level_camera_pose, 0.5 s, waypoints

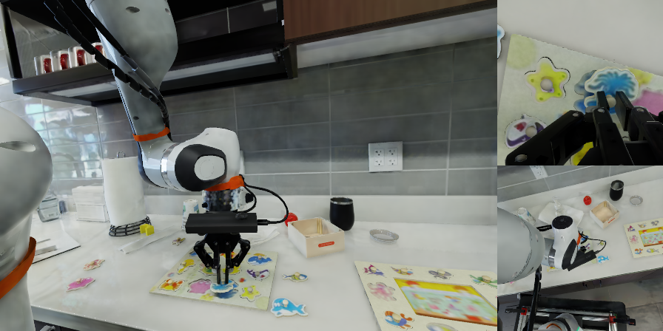R -82 310 446, -6 100 -4, -100 -6 -3, 11. Camera 352, -1 11 99, 100 7 0
R480578362494600496400494497011

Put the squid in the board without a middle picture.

R481578364495600497400495497000
